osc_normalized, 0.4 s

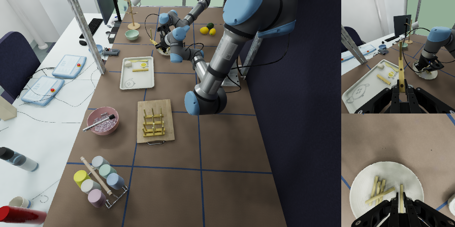R 478 -281 20, 2 -2 -100, 62 78 0, 17. L 494 -24 245, 47 -59 -66, -78 -63 0, 18. Camera 357 1109 1015, 3 -57 -82, -100 -4 -1

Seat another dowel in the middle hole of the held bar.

[-0.004, 0.008, -0.002, 0.004, -0.013, 0.001, 0.99, 0.000, 0.000, 0.000, 0.000, 0.000, 0.000, 1.00]
